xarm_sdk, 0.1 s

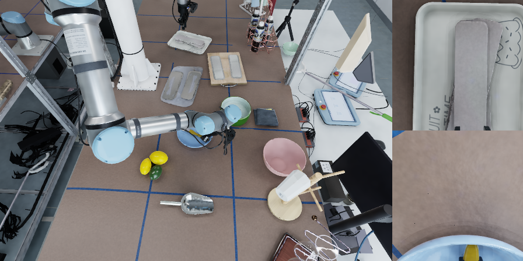R 441 -490 28, -38 18 -91, -44 -90 1, 17. L 265 418 124, 0 0 -100, -32 -95 0, 30. Camera 431 -1119 1007, -3 56 -83, 100 5 0
right.set_servo_cartesian([440.9, -489.7, 27.9, 179.6, 25.0, -26.0])
right.set_gripper_position(166)
left.set_servo_cartesian([265.0, 418.4, 124.0, -179.9, -0.2, -18.9])
left.set_gripper_position(290)

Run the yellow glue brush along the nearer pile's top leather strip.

right.set_servo_cartesian([441.6, -489.0, 43.7, 179.8, 24.8, -25.9])
right.set_gripper_position(59)
left.set_servo_cartesian([264.9, 418.5, 124.1, -180.0, -0.1, -18.8])
left.set_gripper_position(292)
